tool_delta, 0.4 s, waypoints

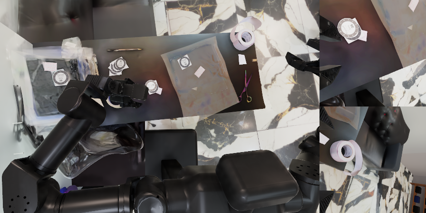R 593 663 295, -42 58 70, 86 0 51, 103. L -12 794 100, 47 88 -4, -18 5 -98, 45. Camera 866, 9 99 8, 100 -9 0

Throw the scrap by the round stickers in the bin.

L548447545496503497501
